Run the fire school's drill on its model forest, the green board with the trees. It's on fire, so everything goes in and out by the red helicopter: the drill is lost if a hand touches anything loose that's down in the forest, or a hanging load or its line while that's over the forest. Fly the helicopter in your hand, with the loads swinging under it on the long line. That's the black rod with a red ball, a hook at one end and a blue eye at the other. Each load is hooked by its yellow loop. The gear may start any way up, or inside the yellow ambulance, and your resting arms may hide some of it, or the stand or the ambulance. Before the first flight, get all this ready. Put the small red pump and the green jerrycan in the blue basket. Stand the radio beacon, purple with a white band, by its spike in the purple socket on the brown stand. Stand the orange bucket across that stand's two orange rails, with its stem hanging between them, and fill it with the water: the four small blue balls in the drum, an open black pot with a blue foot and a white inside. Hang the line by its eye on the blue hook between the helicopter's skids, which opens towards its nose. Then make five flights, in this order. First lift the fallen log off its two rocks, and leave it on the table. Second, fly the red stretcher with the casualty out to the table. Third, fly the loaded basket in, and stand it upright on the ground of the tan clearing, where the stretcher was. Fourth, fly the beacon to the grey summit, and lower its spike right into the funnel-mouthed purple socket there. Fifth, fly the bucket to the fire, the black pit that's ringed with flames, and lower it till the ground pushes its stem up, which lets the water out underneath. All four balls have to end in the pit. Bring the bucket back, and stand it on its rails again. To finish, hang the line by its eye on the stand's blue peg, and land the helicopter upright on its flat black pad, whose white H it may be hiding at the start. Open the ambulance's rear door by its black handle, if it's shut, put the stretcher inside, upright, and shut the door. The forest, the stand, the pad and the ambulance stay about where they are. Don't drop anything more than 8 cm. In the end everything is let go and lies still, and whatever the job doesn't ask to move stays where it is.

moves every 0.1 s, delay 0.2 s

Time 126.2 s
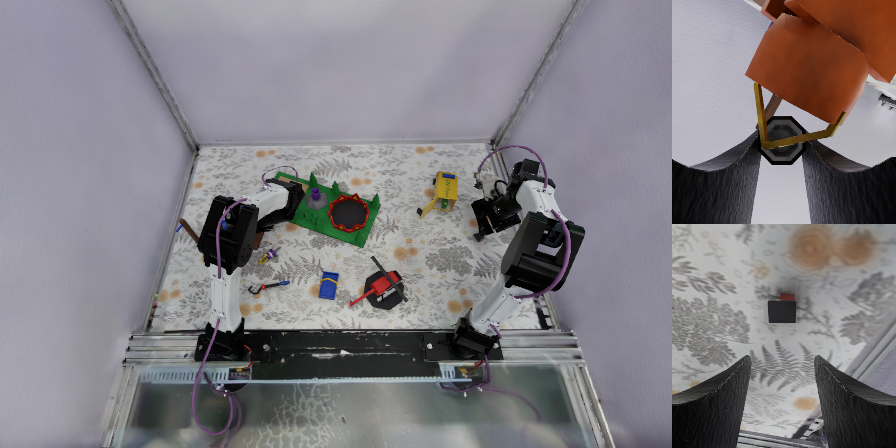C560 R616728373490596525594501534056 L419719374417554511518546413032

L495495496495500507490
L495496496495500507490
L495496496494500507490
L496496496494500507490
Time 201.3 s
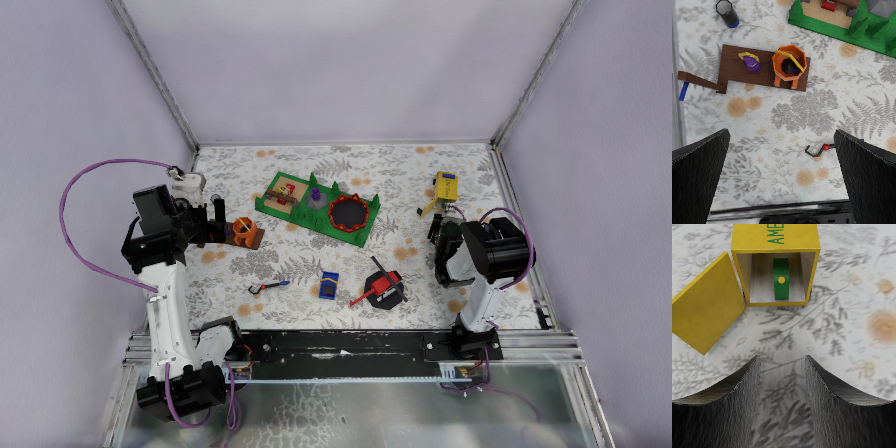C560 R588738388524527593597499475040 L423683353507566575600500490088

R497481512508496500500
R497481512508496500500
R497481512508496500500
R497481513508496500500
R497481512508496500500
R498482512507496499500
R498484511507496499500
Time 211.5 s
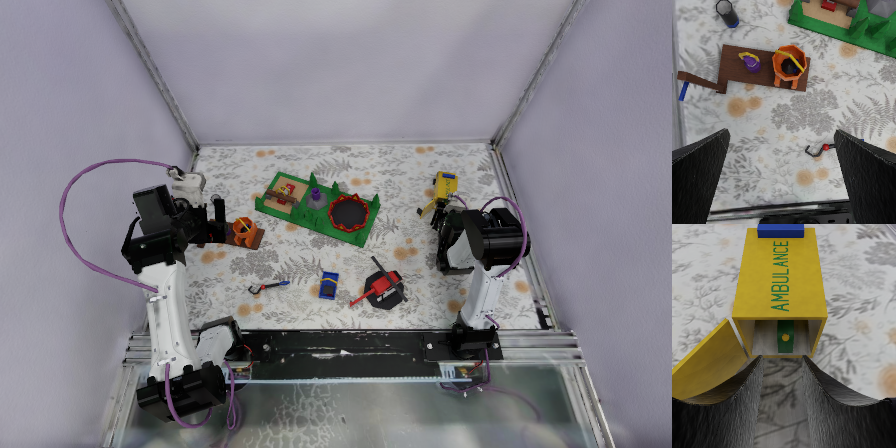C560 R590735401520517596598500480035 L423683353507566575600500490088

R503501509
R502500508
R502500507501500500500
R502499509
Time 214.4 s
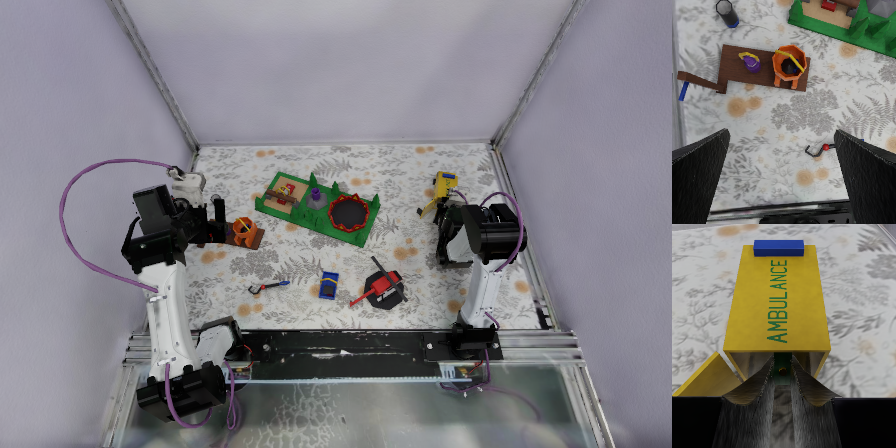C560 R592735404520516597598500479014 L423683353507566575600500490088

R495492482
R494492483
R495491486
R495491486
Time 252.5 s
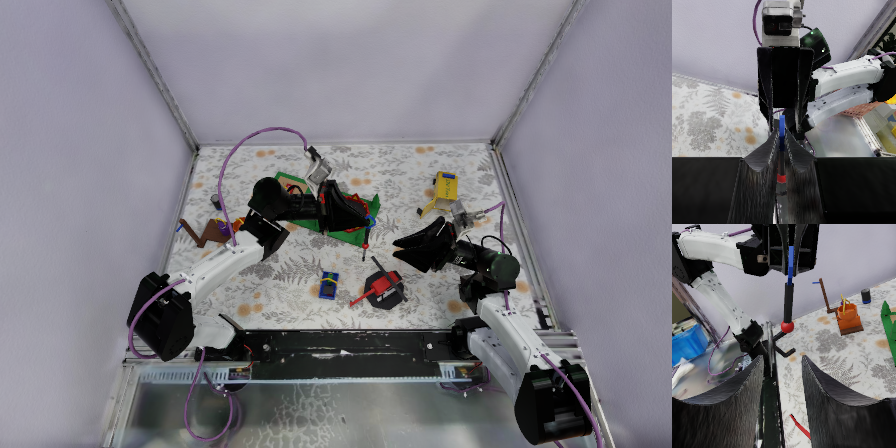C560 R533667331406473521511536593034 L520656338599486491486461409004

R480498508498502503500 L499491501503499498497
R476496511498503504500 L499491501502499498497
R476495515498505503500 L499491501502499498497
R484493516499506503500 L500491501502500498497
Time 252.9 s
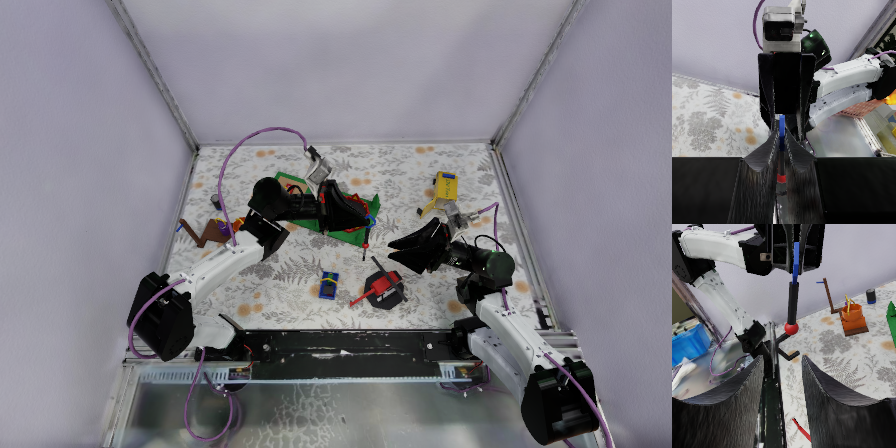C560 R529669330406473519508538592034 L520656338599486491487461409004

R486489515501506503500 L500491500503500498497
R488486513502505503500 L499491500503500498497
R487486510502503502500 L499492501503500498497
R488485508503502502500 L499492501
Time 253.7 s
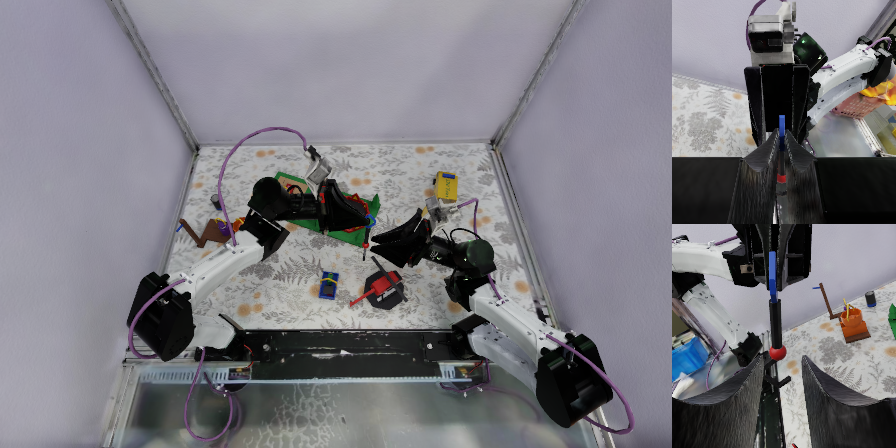C560 R521669335407472524511542590034 L520656339599486492487461409004

R491486504503501501500 L499492501
R493488503503501501500 L499492500
R495488503503501502500 L499492500
R497488501503501502500 L499492500
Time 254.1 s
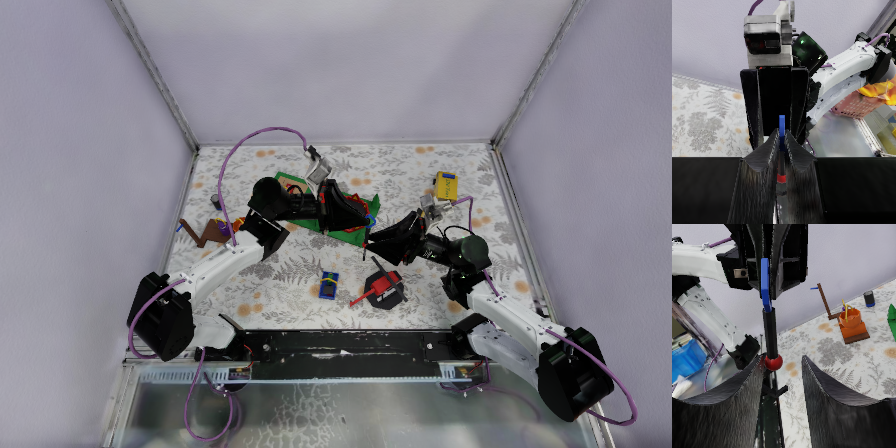C560 R519669336407473525512543590034 L520656339599486492487461409004

R497488501503500502500 L499492500
R497488501503500502500 L500492500
R497488501503500502500 L500492500
R497487501503500502500 L499492500
R497488500503500502500 L499493500
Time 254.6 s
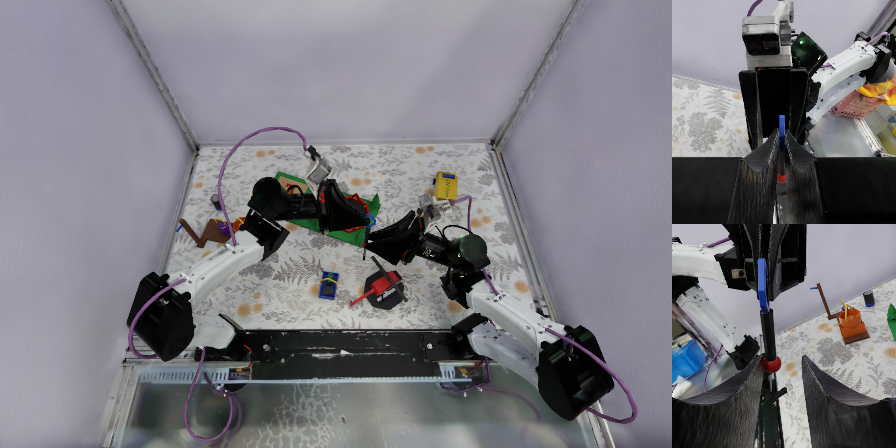C560 R518669337407473525512543590035 L520655339599486492487462409004

R498488500503500502500 L499494500
R497488500503500502500 L499495500
R497489501503500502500 L499495500
R497489501503500502500 L499495500
R497489501503500502500 L499495500
R498488500504500502500 L499495500
R498488500504500502500 L500495500
R498488500503500502500 L499496500
R498490500503500502500
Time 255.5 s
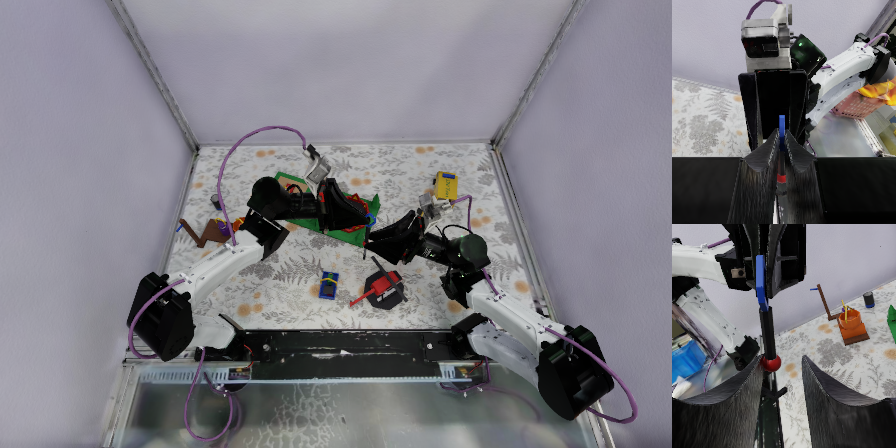C560 R518668337407473525512542590035 L520654339598485491486463408004

R498491500503500502500
R498491500503500502500
R498491499503500502500
R498491499503500502500
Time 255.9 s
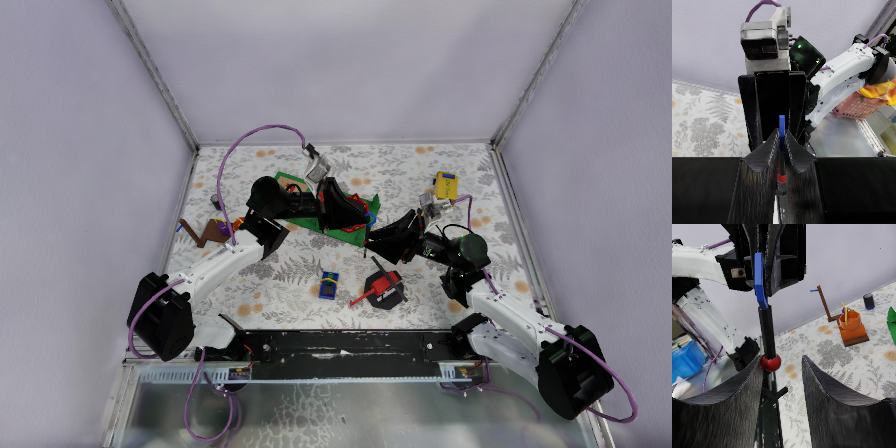C560 R518668337407473525512542590035 L520653339598484491486464408004

R498491500
R499492500
R499492500
R499492500
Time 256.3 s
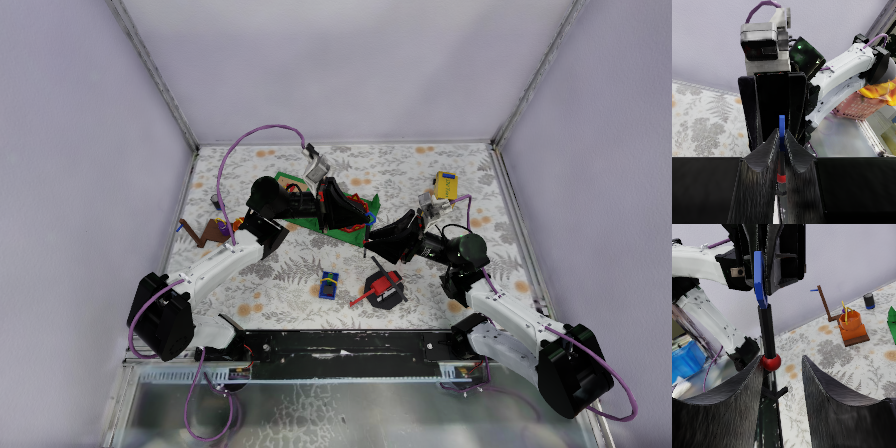C560 R518668337407473525512542590035 L520653339598484491486464408004

R499492500
R499492500
R499492500
R499492500
R499492500
R499493499
R500496499
R500498499
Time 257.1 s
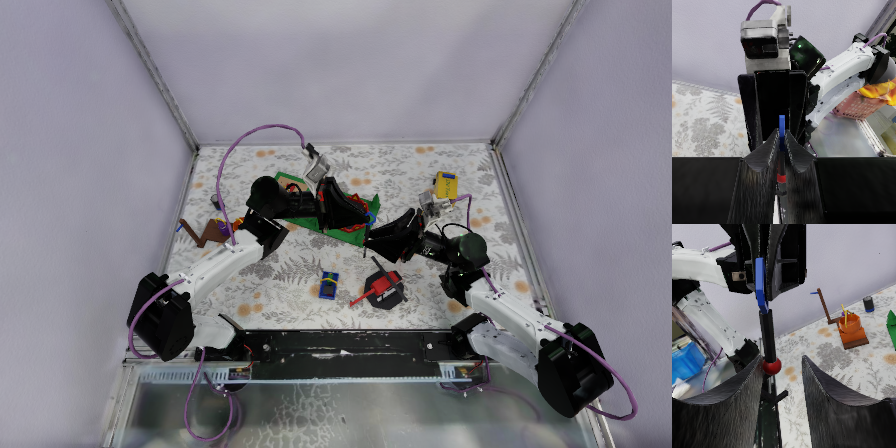C560 R518667337407472525512541590035 L520653339598484491486464408004

hold
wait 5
R500499499500500500465
R500500499500500500465
R500501500499500499478
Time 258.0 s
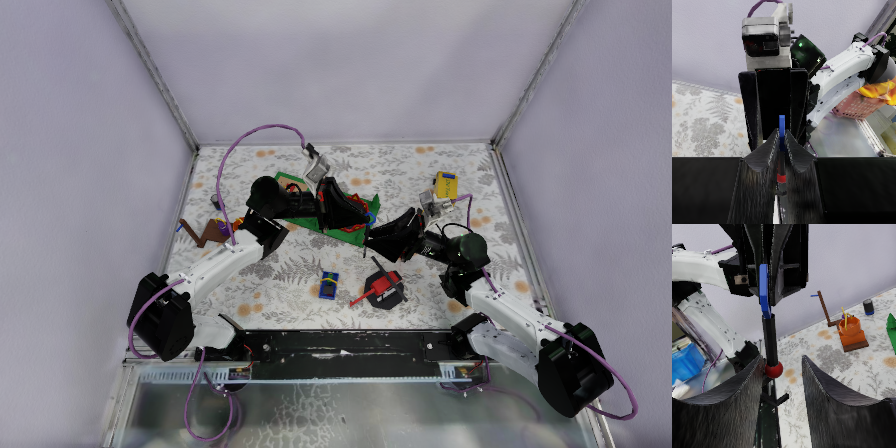C560 R518666337408470524511540591023 L520653339598484492487464407004

R501503501499501499486 L501501497
R501503502499501499486 L501501497
R501503502499501499486 L501501498
R501503502 L501501498
R501503501 L501501498
R500503501 L501501498
R501503501 L500501499
R501503502
R501503502
R501503502 L501501498
R500503501 L501501498
R500503501
R500503501
R501503502
R501503502
R501503501
R500503501
R500503501
R500503501
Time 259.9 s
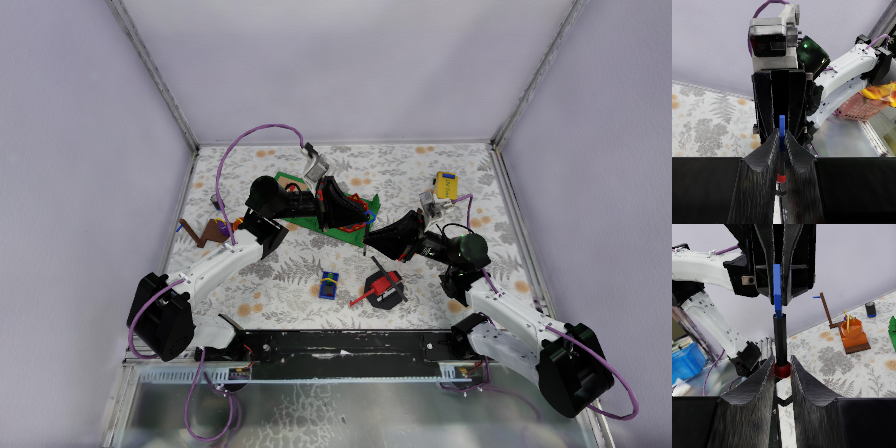C560 R517665336408470524511540591015 L520653340598484493487464407004

R500503501
R500503501
R500503501
R500503502
R501503502
R500503502
R500503501
R500503501
R500503501
R500503501 L500501500499500501516
R500503501 L500501500499500501516
R500503501 L500501500500500501514
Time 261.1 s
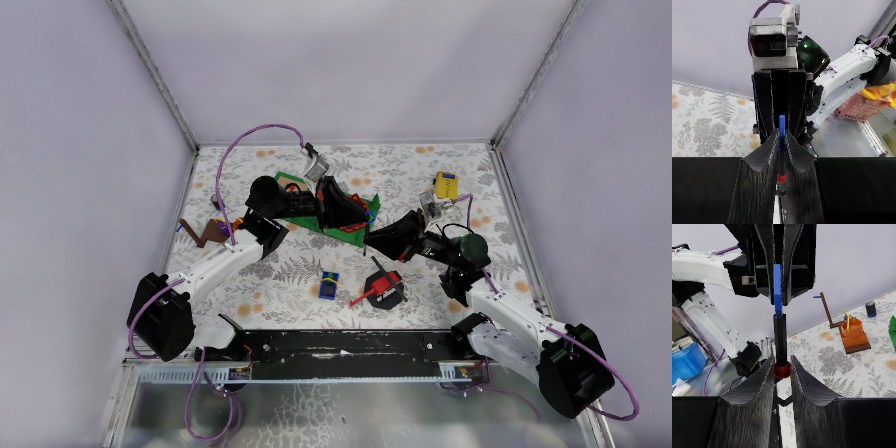C560 R517665336408470524511540591015 L520653339598484492487464408004

R500502501 L500499503
L500498504502498499500
L501498504502497499500
L501497504503497499500
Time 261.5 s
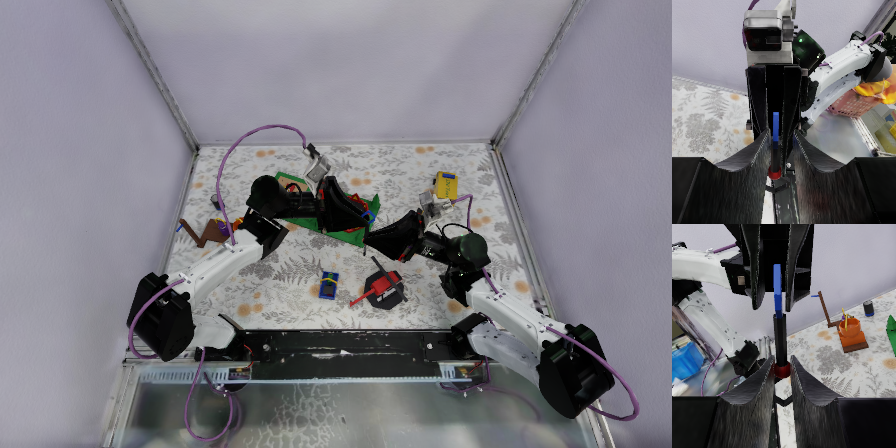C560 R517665337407471524512539591015 L520654338598486490485461409019

L501498504503497499500
L501497505503497498500
L501497505503497498500
L501497505503497498500
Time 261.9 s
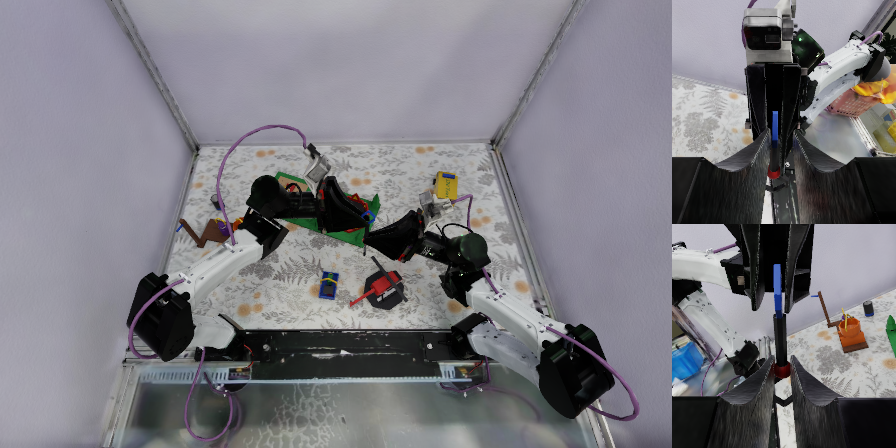C560 R517665337408471524512539591015 L520654338598486490485461409019

L501497505504497498500
L501497505504497498500
L501497505504497498500
L501497505504497498500
L501497505504497498500
L501497505504497498500
L501497505504497498500
L501497505504497498500
L501497505503497498500
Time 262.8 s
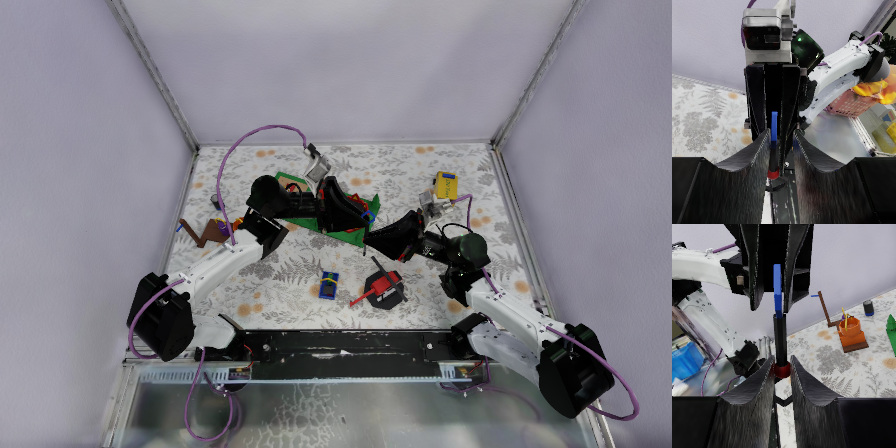C560 R517666337407471524512539591015 L520654338598486490485460409019

L501498504502497499500
L501498504502497499500
L500498504502497499500
L500498504502497499500
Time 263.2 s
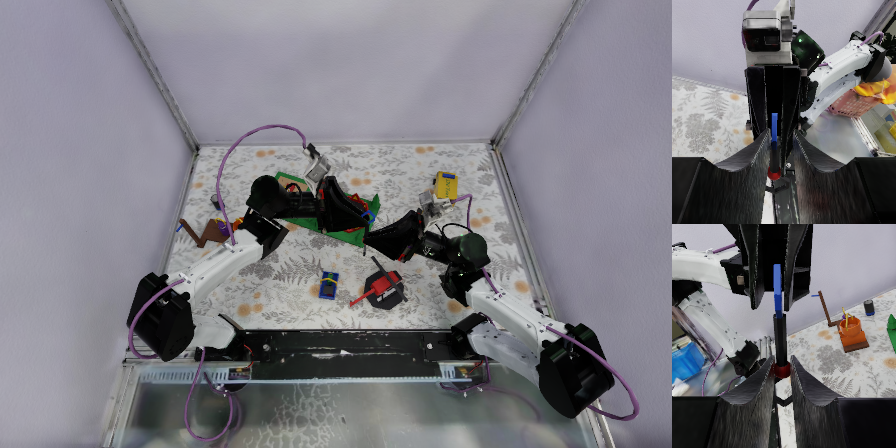C560 R517666337407471524511540591015 L520654338598486490485462409019

L500498504502498499500
L500498503502498499500
L501498503
L501498503
L501498503
L500498503
L501498503
L501498503
L501497505
L501497507
L501497506
L502498505
L502499505
L502499505
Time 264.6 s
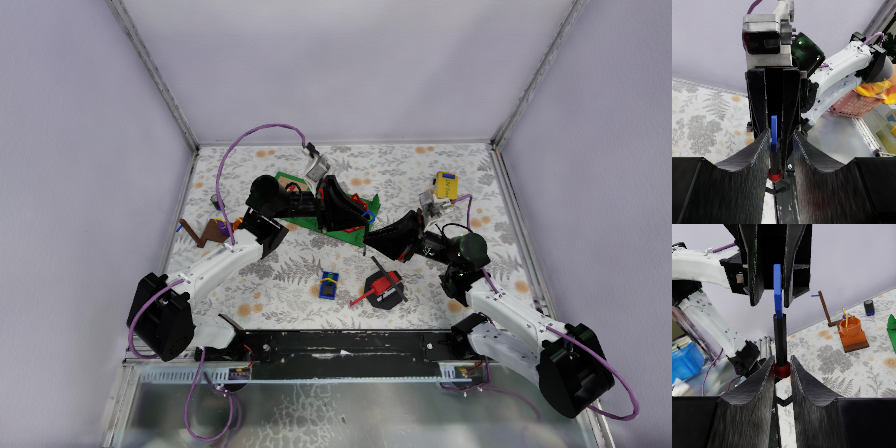C560 R517666337407471524511540591015 L520653338598485490485462408019

L502500505
L502500504501498500481
L502500505501498500481
L502500503501499500489
R500503501
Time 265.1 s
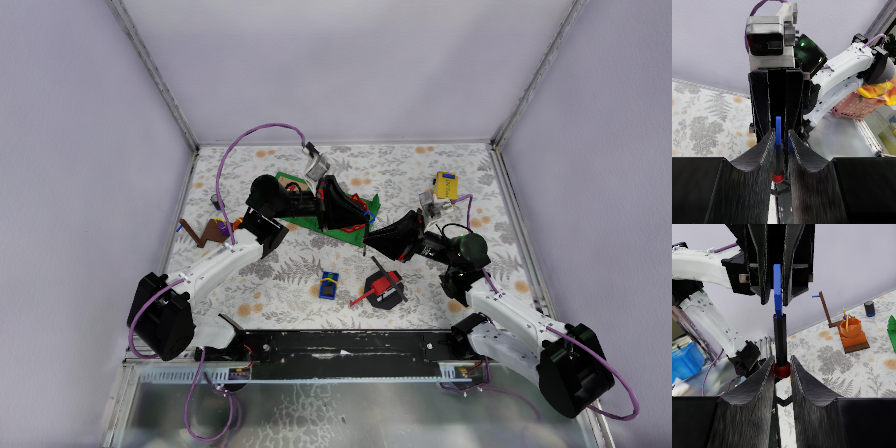C560 R517665336407470524511539591015 L520653339599485492487463408004

R500503501
R500503501
R500503501
R500503501
R500503501
R500503500
R500503500
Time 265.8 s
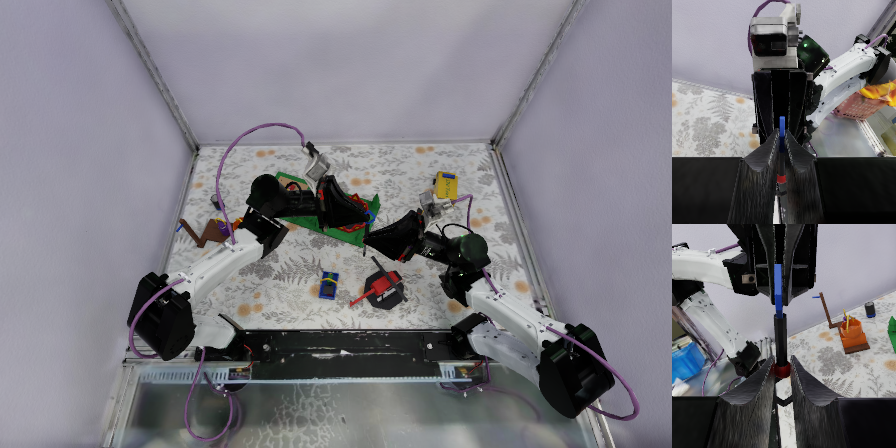C560 R517665336408470524511539591015 L520653340599485492487464408004

R500503500
R500503500
R500503500
R500503500
R500503500
R500503500
R500503500
R500503500
R500503500
R500503500
R500503500
R500502499
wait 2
R499502499
R499502499
R500502499
hold
R500502499
hold
R499501499499500499505
hold
R499501499499500499514
R499501499499499499509
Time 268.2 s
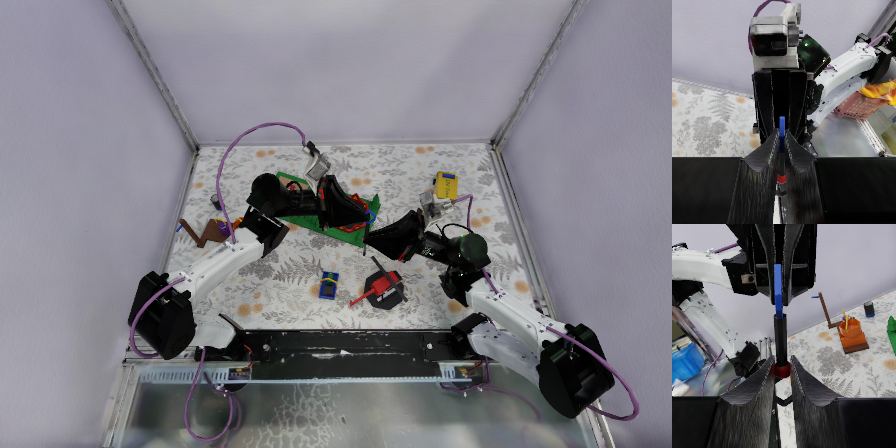C560 R518665336408470524511540591015 L520653340599485492487464408004

R498498500500499498511
R498492500503499498500
R497486500505498497500
R496482501507497496500
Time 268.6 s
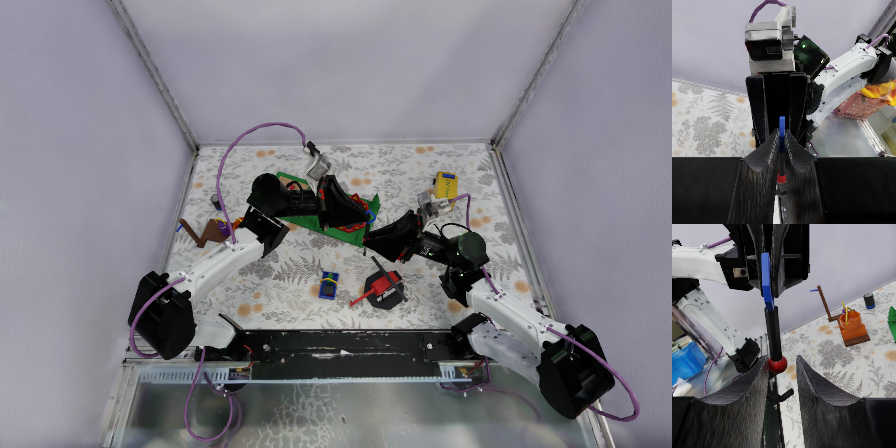C560 R517668337407474526513543589027 L520653340599486492487463408004

R496481502508497496500
R497479502508498497500
R499480501508498499500
R500480500508499500500
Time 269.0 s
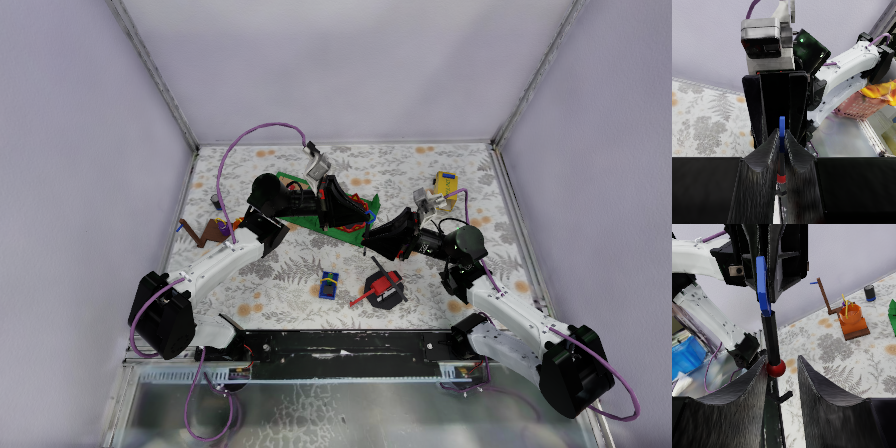C560 R516667338405479524513543589027 L520653340599485492487463408004

R500480500509499501500
R500480500509500502500
R501480500509500502500
R501480500508500503500
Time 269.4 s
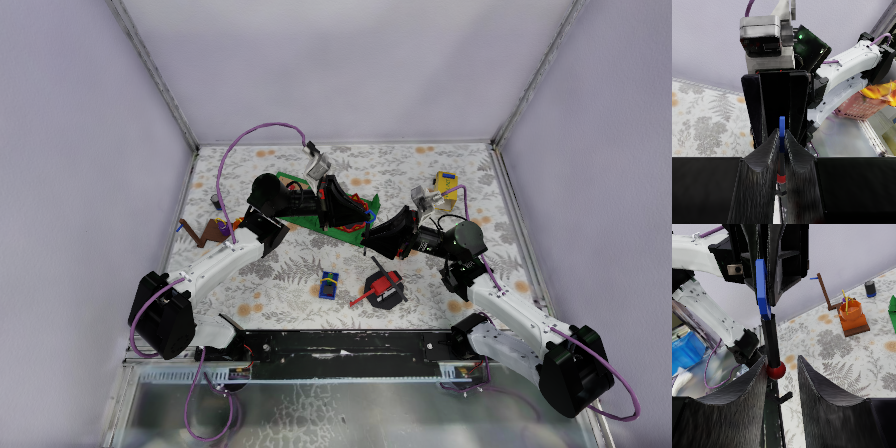C560 R516667338405481523513543589027 L520653340599485492487463408004

R501480500508500503500
R501480500508500503500
R501480500508500503500
R501480500508500503500
R501481500508500502500
R500484499507500502500
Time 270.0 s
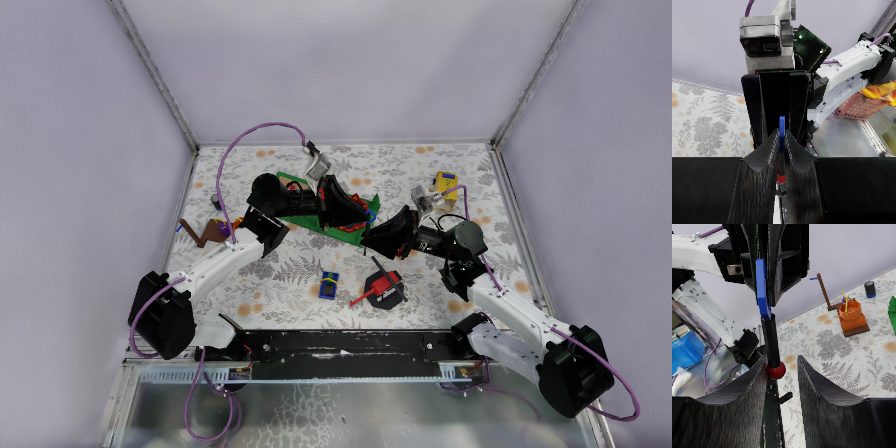C560 R516667338405480523513542590027 L520653340599485492487464408004

R500489498505499502500
R500494498504499501500
R500494498503499501500
R500494498503499501500
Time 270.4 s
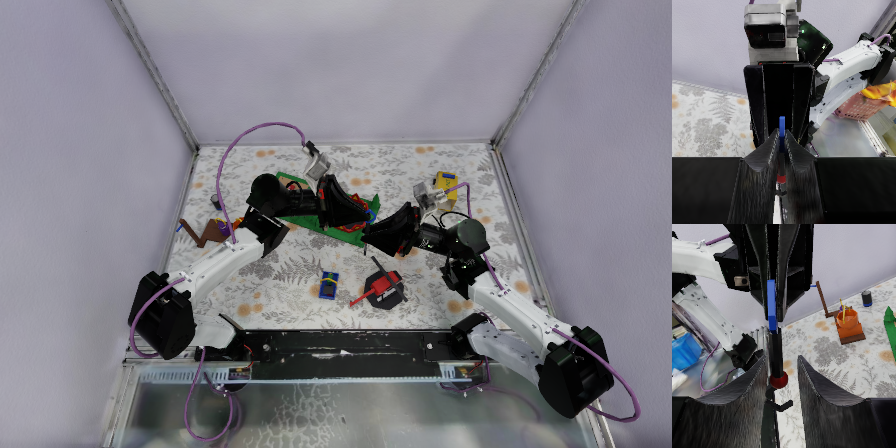C560 R516664338405479523513539591027 L520653340599485492487464408004

R500494498503499501500
R500494498503500501500
R500494498503500501500
R500494498503500501500
R500494498503500501500
R500494498
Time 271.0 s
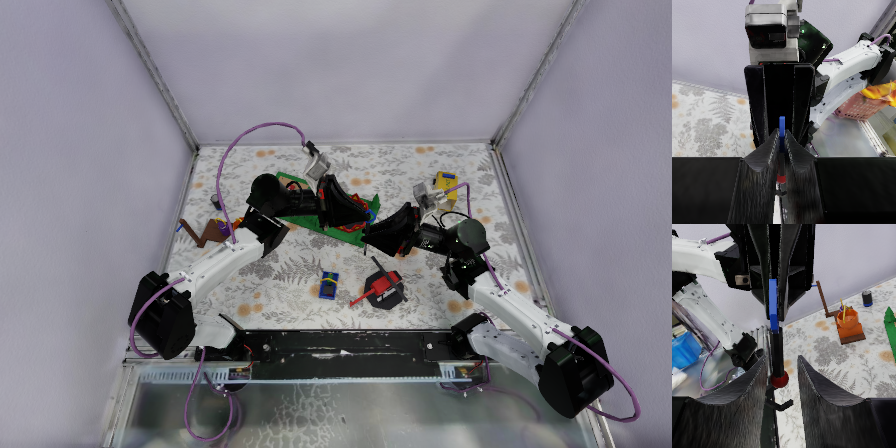C560 R516664338405479522513538591027 L520653340599485492487464408004

R500494498
R500494498
R500494498
R500495499
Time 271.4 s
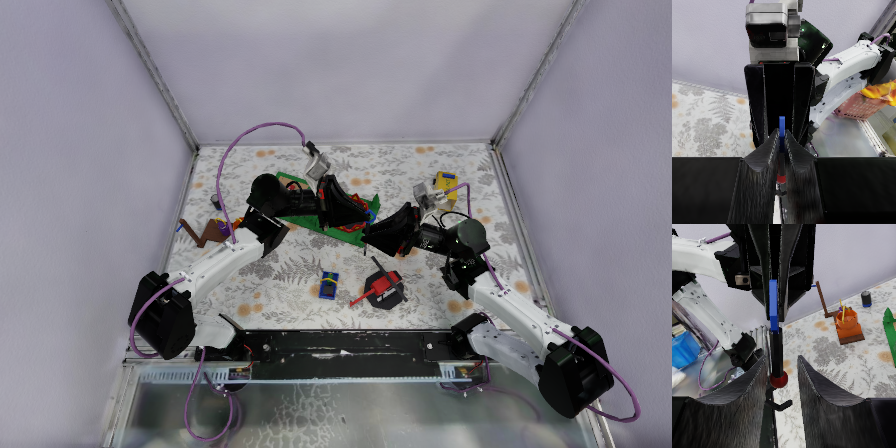C560 R516664338405479522513538592027 L520653340599485492487464408004

R500494499
R499494499
R499495499
R499497499
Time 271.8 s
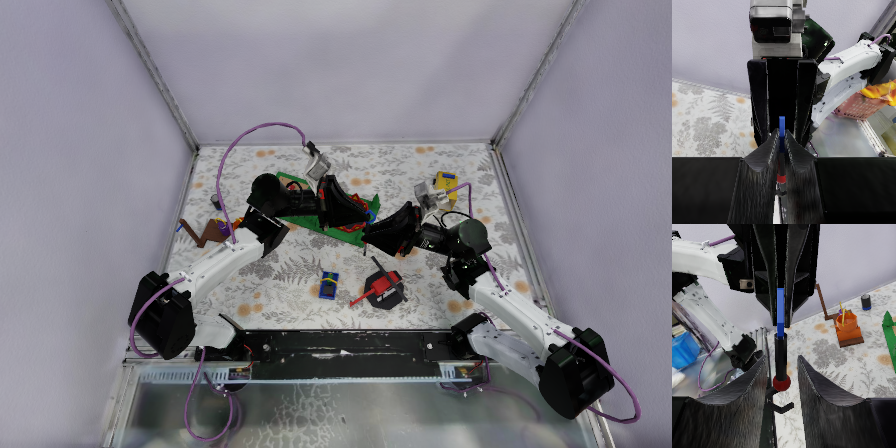C560 R516662338405477522513536592027 L520653340599485492487464408004

hold
R500503501
R500503501
R499503501
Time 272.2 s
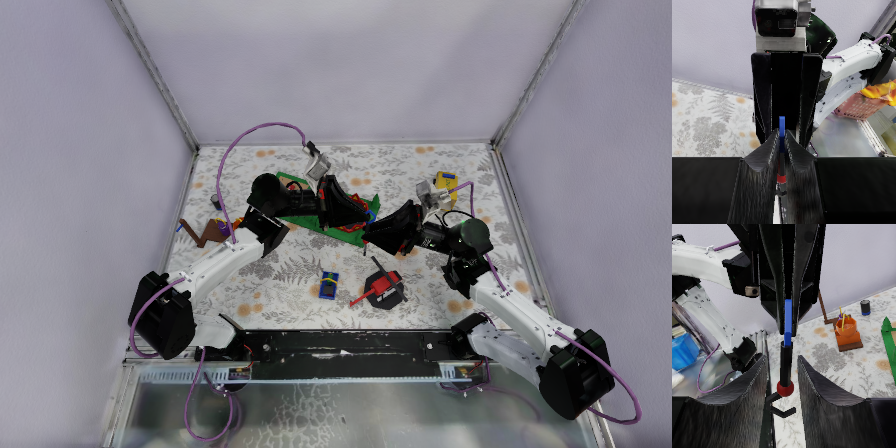C560 R516660338405476521512535593027 L520653340599485492487464408004

R499503500
R499503500
R499503501
R499503500
R499503500
R499503501
R500503501
R500503501
R499503501
R499504500
R499504501
R500504501
R499504501
R499504500
R499504500
R499504501
R499504501
R499504501
R500504501
R499506502
R499509503
R499509502
R499509503
R499508501
R499508501
R499508501
R499508501
R499508501
R499508501
R499507501
R499507501
R499507501
R500507501
R500507501
R500507501
R499507500
R499507500
R499508500
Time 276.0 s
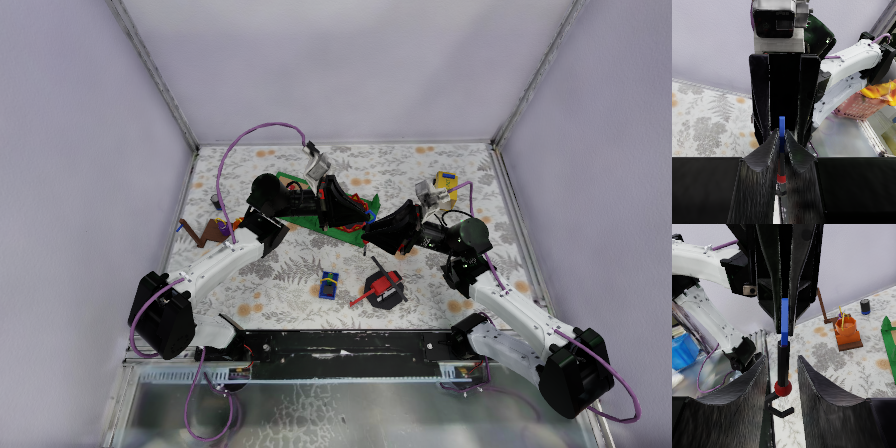C560 R516661338405477522512535593027 L520653340599485492487464408004

R500507500
R500507501
R500508501
R500508501
R500508500
R500508500
R500508500
R500508500
R500508500
R500508500498500500473
R500506501498500500473
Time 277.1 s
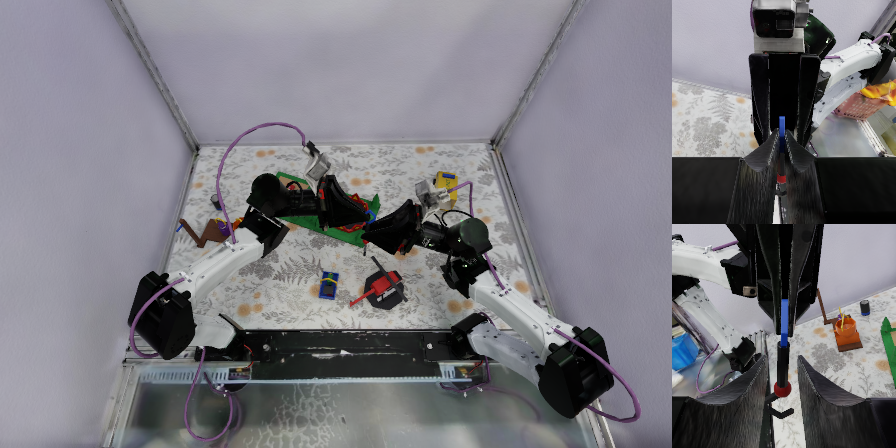C560 R516661338405476521512535593027 L520653340599485492487464408004

R500503501498500500484
R500503501499500500493
R500503501499500500493
R500503501499500500493
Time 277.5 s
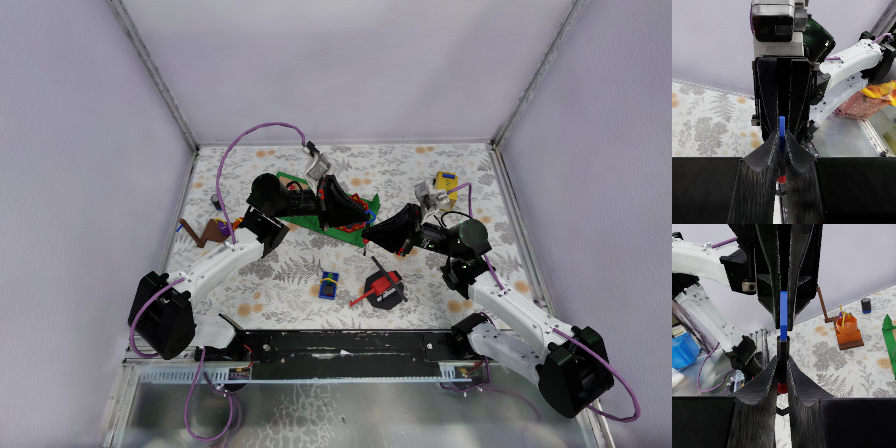C560 R516662338405477521512536593009 L520653340599485492487464408004

R500503501
R500503501
R500503500
R499503500
R499503501
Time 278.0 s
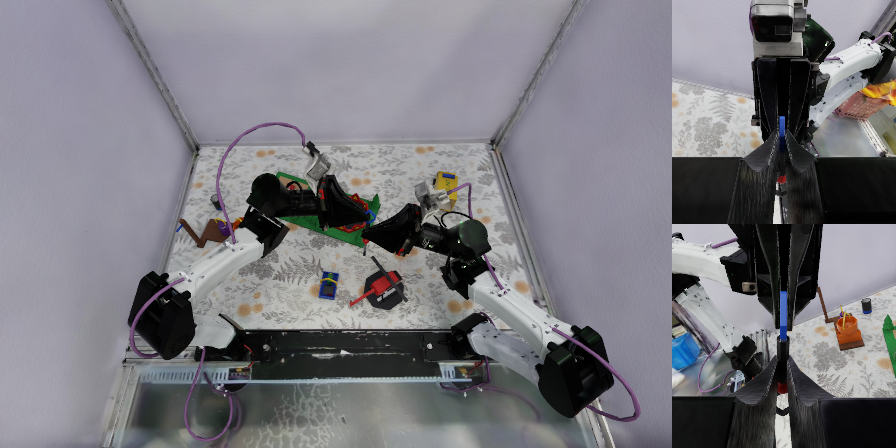C560 R516662338405476521512536593009 L520653340599485492487464408004

R500502501
R500502501
R500502501
R500502500
R500503501
R500502501
R500502500
R500503500
R500503501
R500503500
R500503501
R500503501
R500503501
R499503501
R500503501
R500503501
R500502500
R500503501
R499503501
R500503501
R500503500 L500500500500500500516
R500502500 L500500500500500500516
R500503501 L500500501500500500514
L500501501
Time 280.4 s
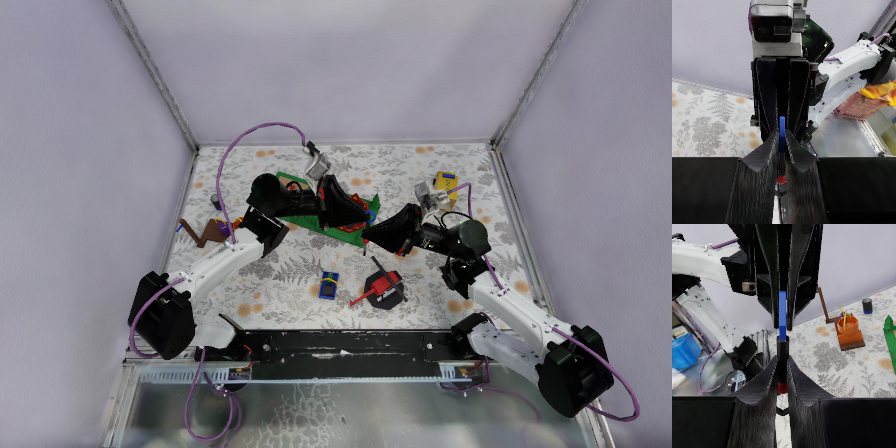C560 R516662338405476521512536592009 L520653340599485492487462408018

hold
hold
L500502501
L500502501
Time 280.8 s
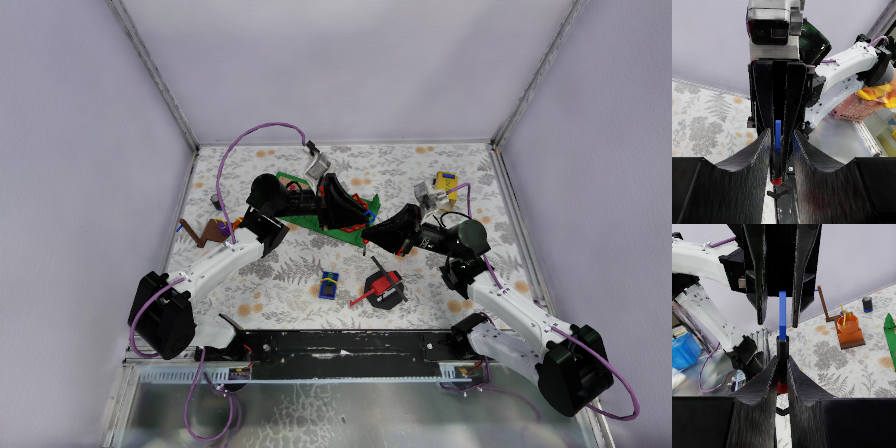C560 R516663338405477521512536592009 L520653339598485492486462409019

hold
hold
L500502501
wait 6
R500502500 L497504500
R500505499 L494507499
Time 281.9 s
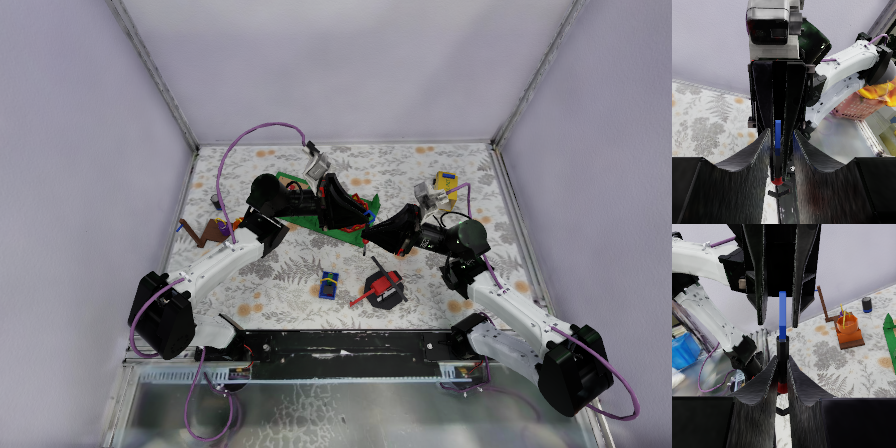C560 R516663338405477521512536592009 L520653340598485491486463408019

R500505499 L484509500
R500504500 L474510502
L470514501500497502505
L472519496501496504505
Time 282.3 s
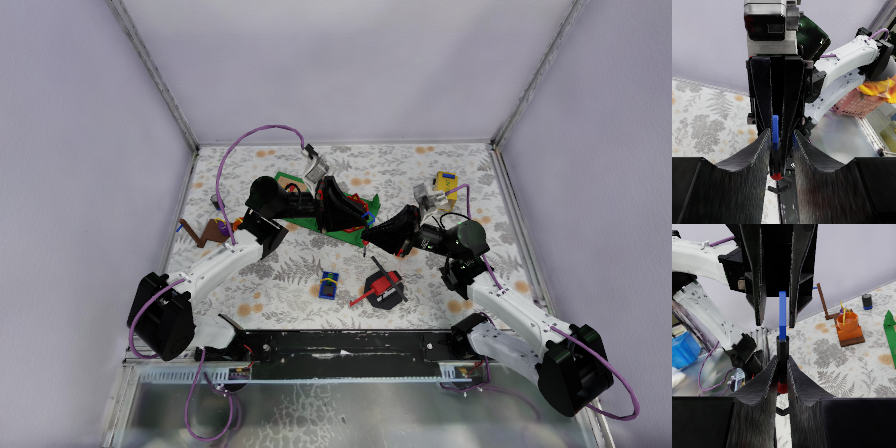C560 R516664338405477522512537592009 L518655339599485491486464408019

R505498499 L483530489502494508512
R510498498501501500492 L493541488502492512509
R511498498 L499543493500491513507
R520498495501502501492 L505551496499489515512
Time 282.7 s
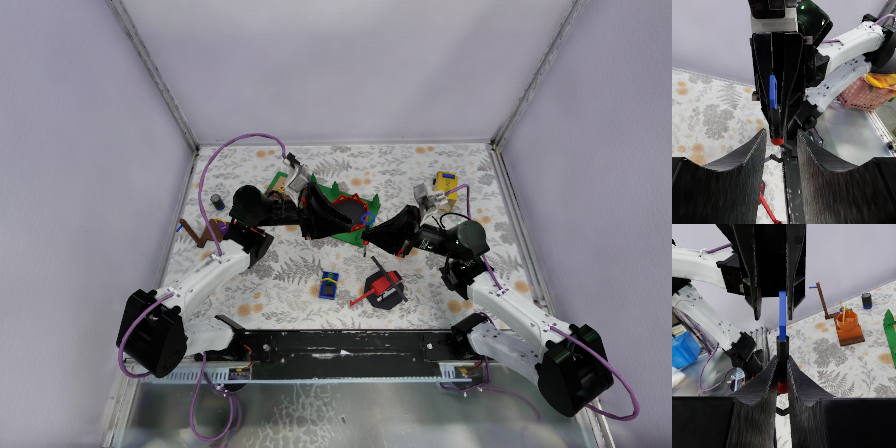C560 R517664339405478523513537592009 L510660337599489495492469405031

R526500495500503500492 L507556498499486517511
R531503495499504500492 L507558497499485517507
R531500500499503500492 L506558497500484518511
R531502505498502499492 L505558498501483518510
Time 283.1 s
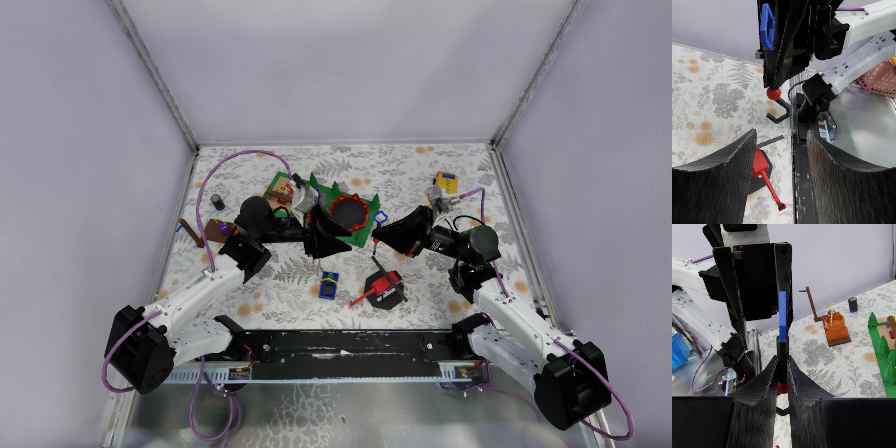C560 R525663339407475528519533593009 L512672332600501502502472404043

R529503509498502499492 L504556499502483518507
R520503517498502500492 L503558499502482518507
R510501523499501501492 L502557499503482518506
R503499527500502501492 L501553500504482517505
